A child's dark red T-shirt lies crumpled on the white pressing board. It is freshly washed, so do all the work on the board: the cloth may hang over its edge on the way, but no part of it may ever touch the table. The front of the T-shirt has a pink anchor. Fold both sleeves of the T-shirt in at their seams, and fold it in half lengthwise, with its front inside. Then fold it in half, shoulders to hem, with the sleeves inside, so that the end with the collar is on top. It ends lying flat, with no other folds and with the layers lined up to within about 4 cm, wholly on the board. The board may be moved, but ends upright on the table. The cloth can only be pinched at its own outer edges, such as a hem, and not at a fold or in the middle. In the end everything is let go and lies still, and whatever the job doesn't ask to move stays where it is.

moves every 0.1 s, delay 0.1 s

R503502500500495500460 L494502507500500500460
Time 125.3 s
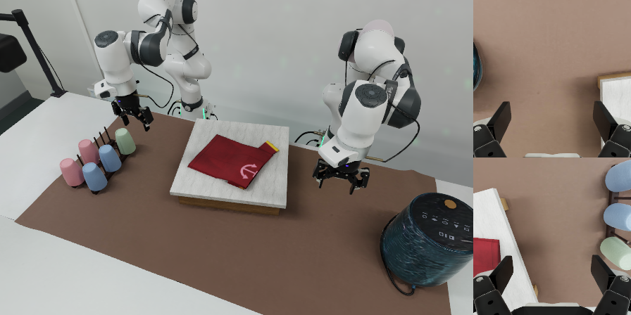C547 R408689462502600501408502539088e433625578 L573689388500600499404501528088e617631500

R506504500499489499460 L487505514499501500460
R512509500499477498460 L474509530499502501460
R517513500498469497467 L463513543498502501464
R522516500497462496483 L456514556497502501479
R525517500496459496489 L455515563497502501489
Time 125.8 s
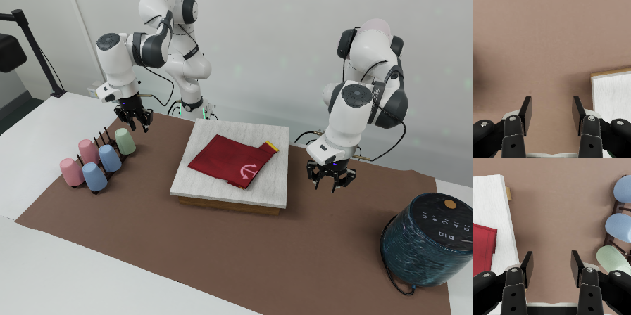C547 R411692462504600502401503513036e433625578 L563693396500600499405500531039e616629505

R527517501495457495500 L457515566496502502500
R527516502495456495500 L459516565496502502500
R527514503495456495500 L460516564496502502500
R527513504494456495500 L459517564496502502500
R527513505493456496500 L458517563496502502500
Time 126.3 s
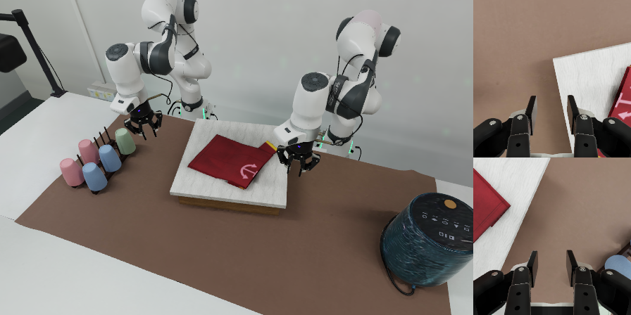C547 R419699461508600502410509457036e434625578 L544699419499600497407500536037e617626516

R527513505493456496500 L458517562496502502500
R527513506492457496500 L458517561496502502500
R527513506491457496500 L458516560496502502500
R527513506491457496500 L458516559496502502500
R527513507491457496500 L459516558496502502500
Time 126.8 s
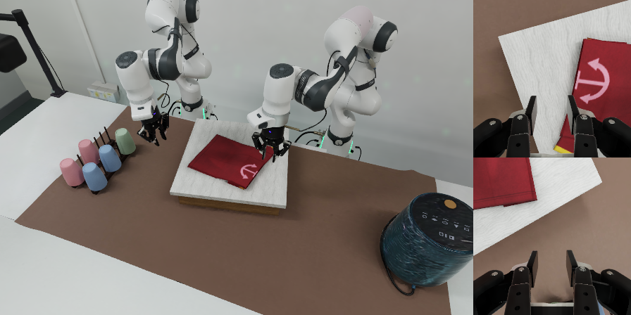C547 R428706461512599501448507415036e435625579 L525706441497600494408500540037e617625523

R527513507491457496500 L459516557496502502500
R526513506491457496500 L459515556496502502500
R526513506490457496500 L459515555495502501500
R526513506489457496500 L457516553495502501500
R526513506488457496500 L455517552495502501500
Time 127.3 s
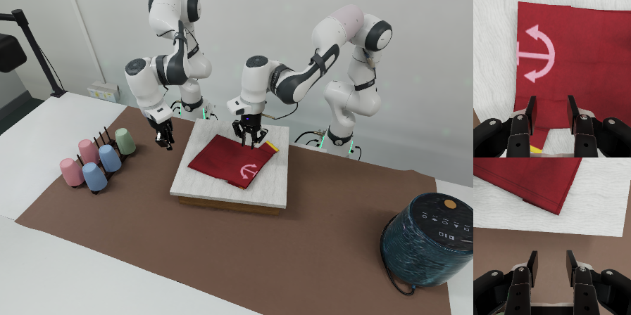C547 R436712461517599500503499400036e436625579 L507712465495600492410499544037e615625526

R526513506487457497500 L453519551496502501500
R526513506487457497500 L451520550496502501500
R526512506487458497500 L449520549496503501500
R526512506487458497500 L446518549497503502500
R525512506487458497500 L444517549497503502500
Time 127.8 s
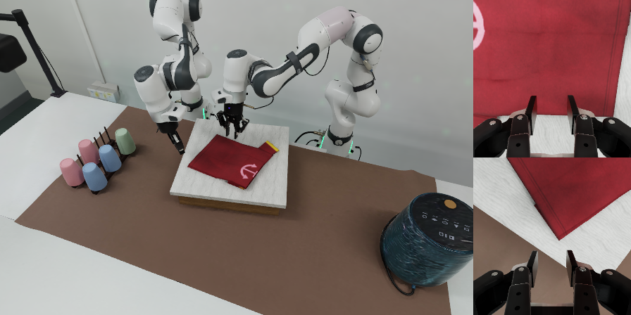C547 R445719461522598497555486418036e437624580 L491719487494599487412500547037e608627525

R523513506488462497500 L449518543498502502500
R521514505489467497500 L454518538498502501500
R515517504491477498500 L466520524
R511519503494485498500 L475522513
R507521502496492498500 L484522503
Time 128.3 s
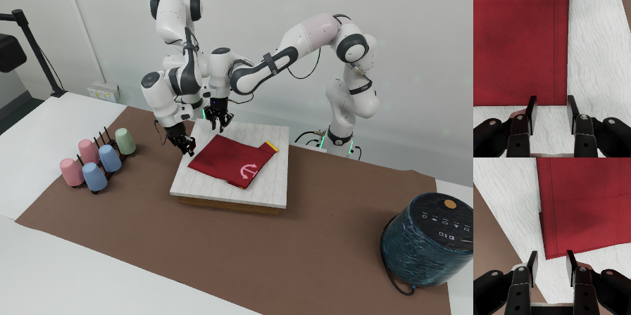C547 R451725463525597497582477447036e437625580 L477727501493599486413501550037e598630520

R505522500497496499500 L490521499
R505521498497498499500 L493517498
R505520497498499499500 L495515498
R505515497 L496511498
R505511496 L497508499
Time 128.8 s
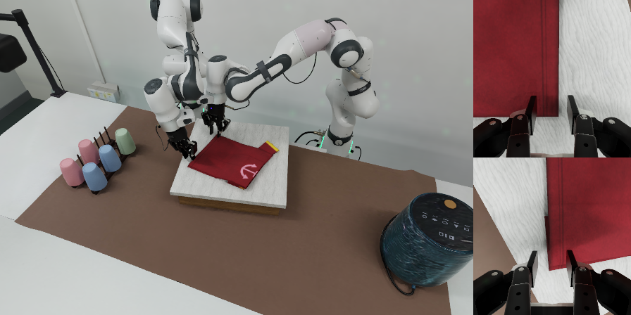C547 R451732464525597496583477449036e437625579 L475734501493599487413501550037e594633517

R505507496498499498500 L498505499
R505504496498499498500 L499503499498500502500
R505503497498499498500 L499502499498500502500
R505502497498499498500
R505502497498499498500
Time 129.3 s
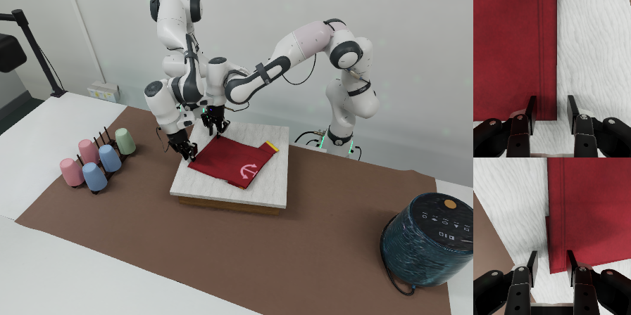C547 R451733464525597496583476449036e437625578 L475735502493599487414500550037e594633517

R504502497498499499500
R503502498
R503502498
R502501499 L501499499
L501498499
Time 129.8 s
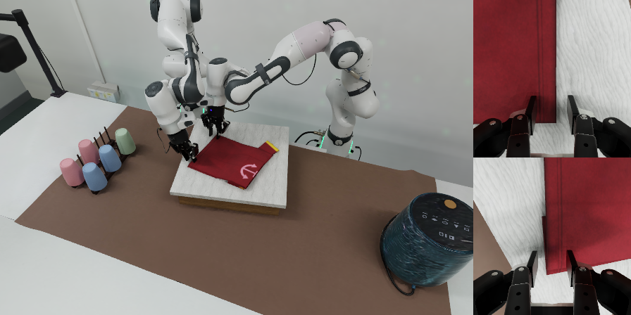C547 R452734463526596495583475450036e438625578 L474736501492599486413500550037e594633517

L501497499
L502497499
L502497500
L502498500
hold
hold
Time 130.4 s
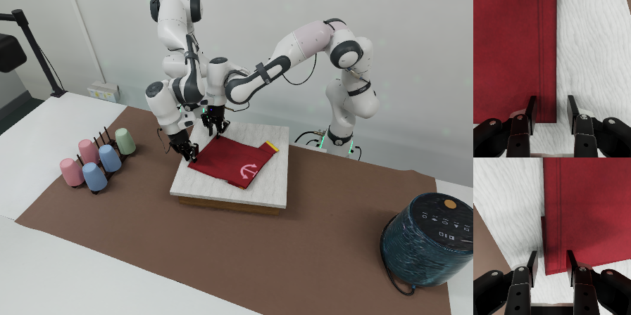C547 R452734463526596495583475451036e438625578 L475735501491599485413500550037e594633517

hold
hold
hold
hold
R499500500500500500464 L499500500500499500464
R499500500500500500464 L499500500500499500464
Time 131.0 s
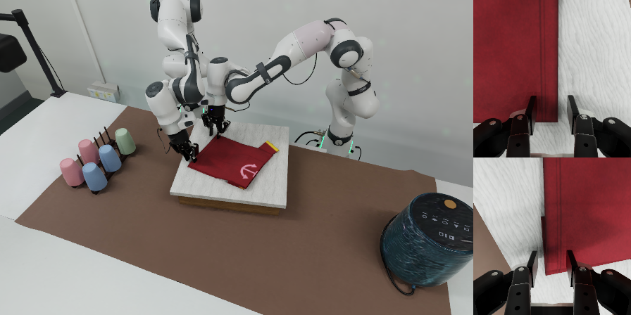C547 R452734463526596495583475451035e438625578 L475735501491599485413500550036e594633517

R499500500500500500466 L499500500500500500464
R499500500500500500482 L499500500500500500479
R500500500500500500489 L499500500500500500489
R500500500500500500489 L499500500500500500489
R500500500500500500489 L500500500500500500489
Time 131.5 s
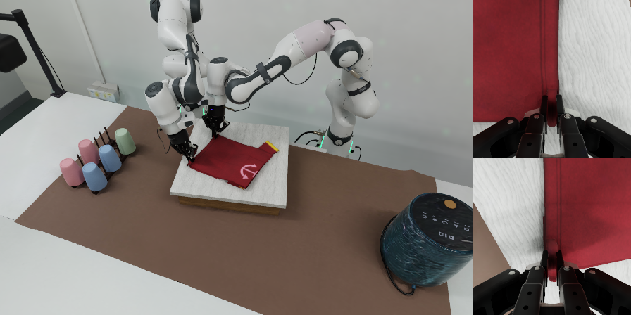C547 R452734463526596495583475450011e438625578 L475735501491599485413500550012e595632518

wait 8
R500497500 L501496500
R501493500499502500490 L503492500501501501490
R502486500499504500490 L507484499502502502490
R503478500499507500490 L511477498504503503490
R505465502498511500490 L519466497505507503490
R507455504497515501490 L526459495506510503490
R509445508497518501490 L533451493506514502490
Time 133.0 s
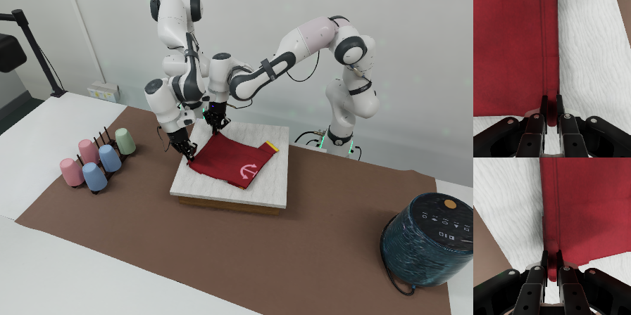C547 R452728461526596491579473445011e438624581 L477727500488599489415495553012e600630521

R510439512496520501490 L538448493505517500490
R510436517497522501490 L542444493504520499490
R509435521498523502490 L543443493504522498490
R509435527500524503490 L542441494504524498490
R509435530501525505490 L541441494504525498490
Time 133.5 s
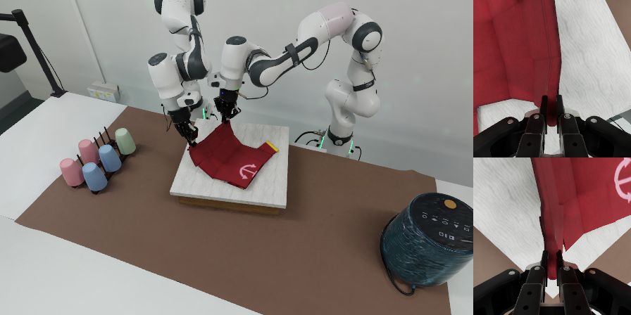C547 R457706462524595479562469428011e440622594 L490705495487599496430494571012e614625530

R509434533503526506490 L538438495503527499490
R510432534504526506490 L535436496503528499490
R509431535505527506490 L533434497502529499490
R507431535506528507490 L532434498502530499490
R506432535506528507490 L530434500502529499490
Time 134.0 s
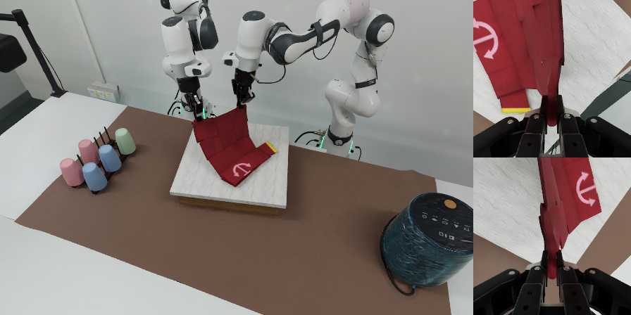C547 R464683472516596478542473413011e443622606 L504684491489599498453496588012e623624537

R507433535507527507490 L528435502503528499490
R506434537507526506490 L523436507503527500490
R506435539508525506490 L520437511503525500490
R505436541508523506490 L515438517502523500490
R505436543509522506490 L513439522502522500490
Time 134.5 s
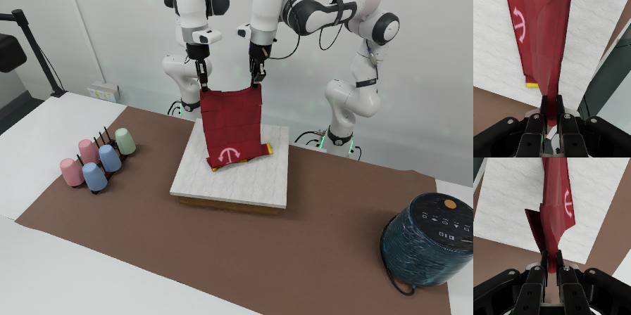C547 R470659486508598484516483403011e446623610 L516659490491600500482499598012e627623539

R505437544509520506490 L510440524501521500490
R506437543510520505490 L510440524501520500490
R506442542509519505490 L508444526501519500490
R506446540509517504490 L506449527501518500490
R505454542507515504490 L503458533501515499490
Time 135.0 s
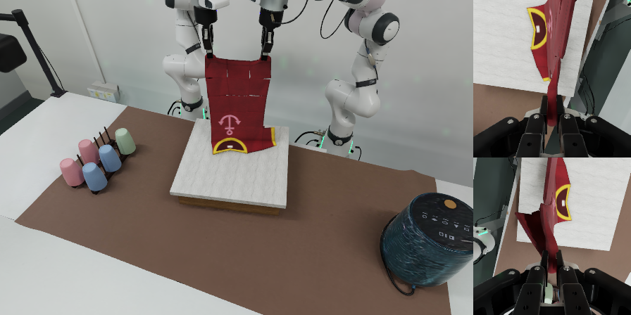C547 R476635507503600495495495400011e447623609 L525635501490600499504501600012e627623538

R505461545506513503490 L501465539501513499490
R504471548504510503490 L500475545501510498490
R504478552503507503490 L501483549502507498490
R504487553501506502490 L501490549502504498490
R504492554500506502490 L501495548502503499490
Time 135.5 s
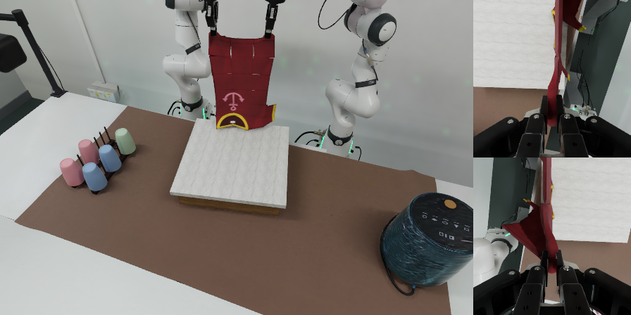C547 R479625521502600500489500401011e447623608 L527625515491600499512502599012e625623538

R503498550500506502490 L502499541503502499490
R501503545500506502490 L503502536503502499490
R499507535500506502490 L503503528503502499490
R498509528501506502490 L502505523503502499490
R497508521501506502490 L502506517503502499490
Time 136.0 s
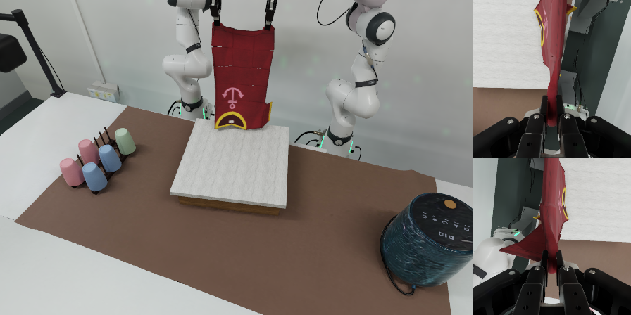C547 R482622534501600499489499401011e448624616 L528624527491600499513502599012e626624540

R497507515501506501490 L501506513503502499490
R497506512501506501490 L501505510503502499490
R497505511501506501490 L500504509503502499490
R497504511501506501490 L500504509503502500490
R498504511500506501490 L500504509503502500490
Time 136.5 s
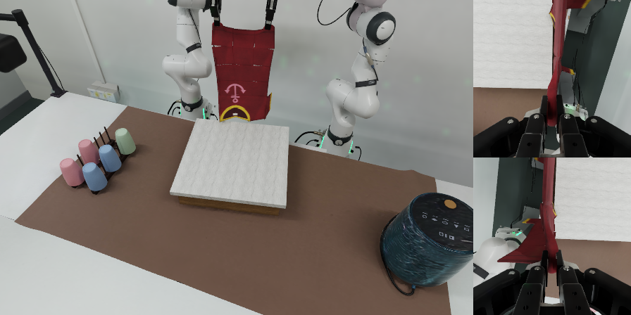C547 R481623536501600500488500401011e448625619 L528624529491600500514501599012e627624541

R498503511500505501490 L500504506
R498502509500503501490 L500502503
R499501505
R499501502
L499499498
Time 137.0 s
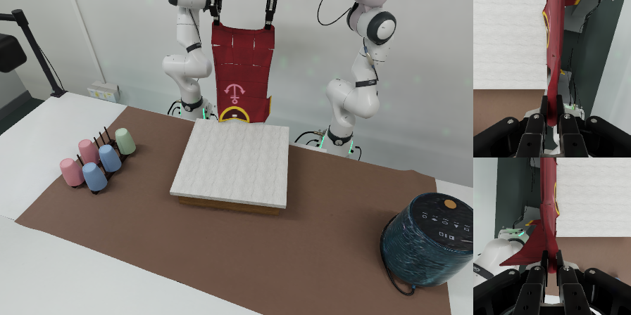C547 R481624539500600500484500401011e448626621 L528625531492600502515499599012e628624542

R499500497 L499500498
R500500497
R500499497
R501499498
R501499498
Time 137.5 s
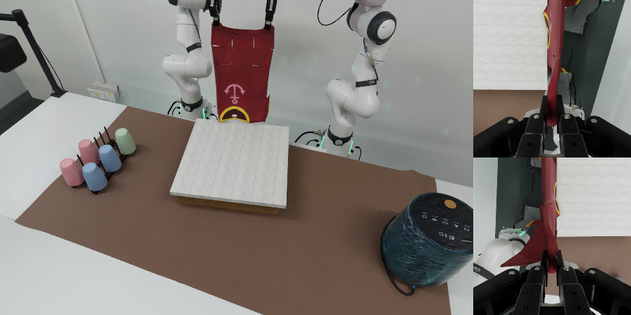C547 R481624539500600500484500401011e448626622 L528625531491600502514499599012e628624542

R501499498
R501499498
R501499498
R501499498
R501499498
R501497500 L500498502
R501496503 L501497505
R502493508 L501494510
R503490514 L502491515
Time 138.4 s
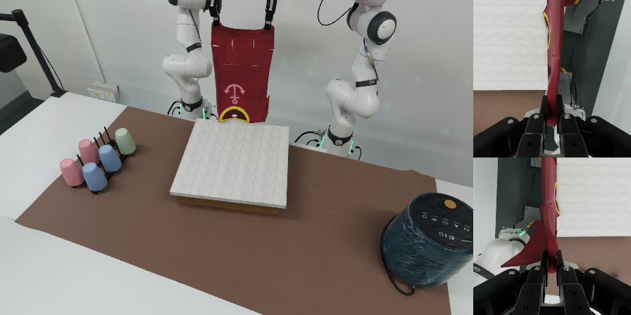C547 R481624539500600500484500401011e448626622 L528625531491600502516500599012e628624542

R503489518 L503490518
R504489520 L503489520
R503495518 L504494517
R503501515 L503499514501498498490
R501512510 L503509508501497498490
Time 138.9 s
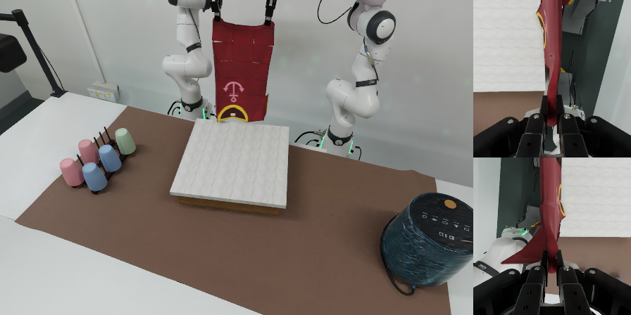C547 R482622543500600500486500401011e448626622 L529624536490599500517501599012e628624543

R500521507 L502518503501497498490
R498529499 L501525495501497499490
R497533492 L500529487
R494529479 L499524473
R491524469 L499518462
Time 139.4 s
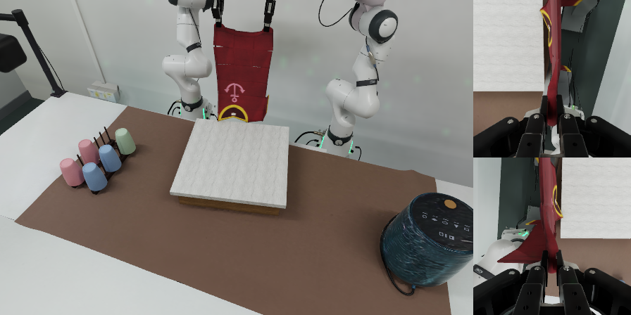C547 R483629540500600502484502401011e448626624 L528632534492600500515501599012e631624545

R488517458 L497511453501501501490
R486512450 L495508447
R484513441499498502490 L492510443
R484516436500497502490 L490514441
R484521433500497502490 L487521439
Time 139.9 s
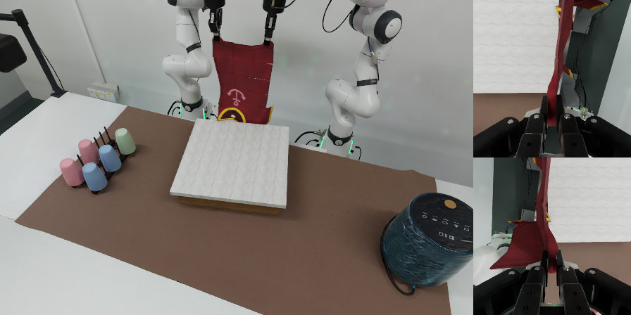C547 R480636523502600501483501401011e447625618 L527636515490599502515499599012e632624544

R484524433500497502490 L486527437
R484528435499498502490 L486534437
R484531437499498503490 L486538439
R485535440498498503490 L487542442
R485539443498498503490 L488544444499502498490
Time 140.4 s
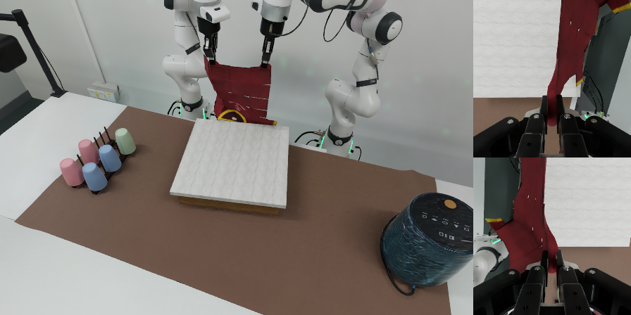C547 R477648499503600501484502401011e445623603 L523648492489599503515499599012e629623539

R485543446499498503490 L489547446498502498490
R484546448499497503490 L489549448498502498490
R484548449499497503490 L489551450498502498490
R484549450498497503490 L488552452498502497490
R484550451498498503490 L488553452498501497490
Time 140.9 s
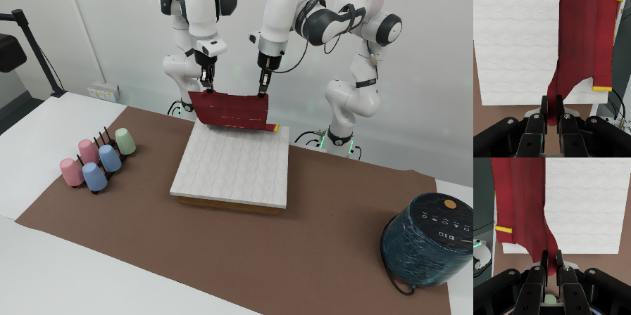C547 R475664481503600502484502401011e444623592 L521664474488599503516499599012e626623535

R484550452498498503490 L487554453498501497490
R484550453499497503490 L487555454499502498490
R484551453499497503490 L486555454499502498490
R484549454499497502490 L487554456501502497490
R484548454498497502490 L486553457503502497490
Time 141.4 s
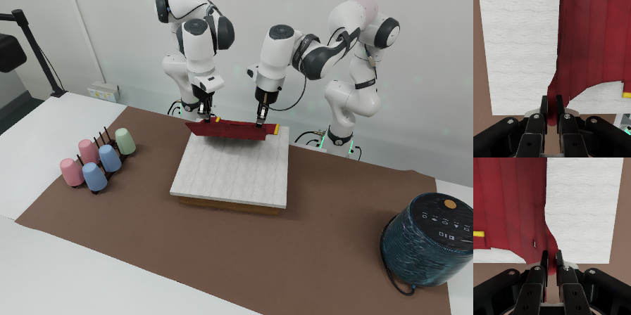C547 R472686462503600502484502401011e442625577 L519686454488599504516498599012e620624527

R485545456498497502490 L485551460506502496490
R485541457498496502490 L483549462508502497490
R486537459499496501490 L480545464510502497490
R485534459499496501490 L478541465512502498490
R485528462500497501490 L478535469513502498490
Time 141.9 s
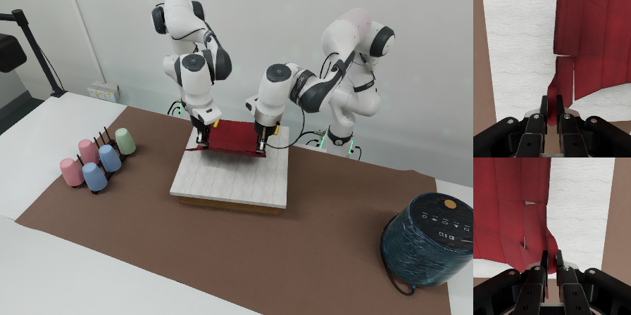C547 R470705449504600502485503401011e440631564 L519704440490599513515489598012e612627514

R486523464501497501490 L479531474513502498490
R486517467502497500490 L480525479513502498490
R487513469503497500490 L480521482513502497490
R487512472504497500490 L481519483512502497490
R487511473505497501490 L481519483512502498490
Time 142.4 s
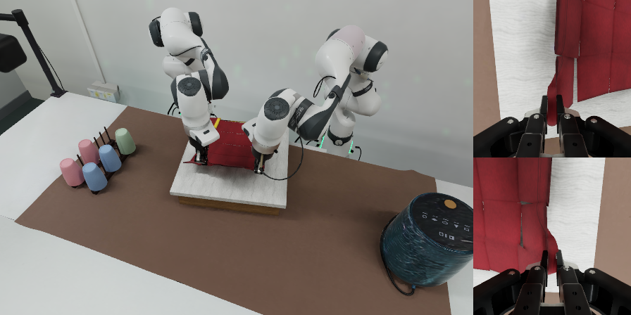C547 R469715440506600507486507401011e439638552 L517713431492596526515475596012e604634501

R488511473505497501490 L481520484512502498490
R488511473505497501490 L481521484512502498490
R489509476504498501490 L482519486510502498490
R488506478502498501490 L482517489508502498490
R488501483 L483512495506503498490
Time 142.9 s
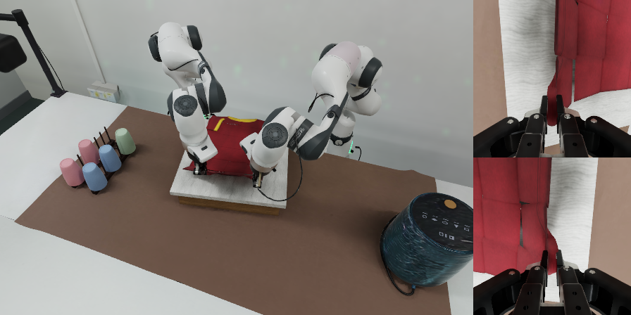C547 R468721434507599514486515402011e438646542 L516718424492592537514464592012e599642491

R488496488 L485508500504503498490
R488493492499497502490 L486506504503502498490
R488492494499497502490 L487505505502502498490
R488493495499497502490 L488506506502502498490
R490495496 L488506507502502498490
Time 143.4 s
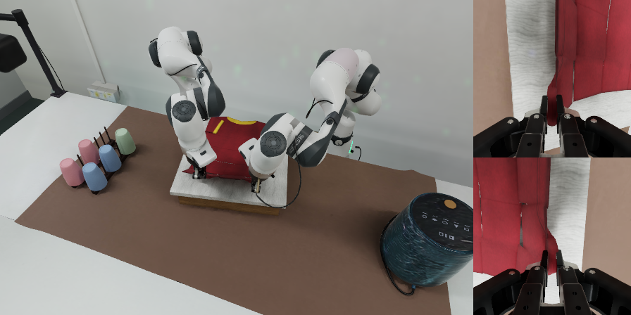C547 R467720431507599514487515402011e438649539 L515719423492592539515462591012e596645487

R493498497 L488506505502502498490
R496501498 L490504502
R499501499 L493502499
L498499498
L501498498
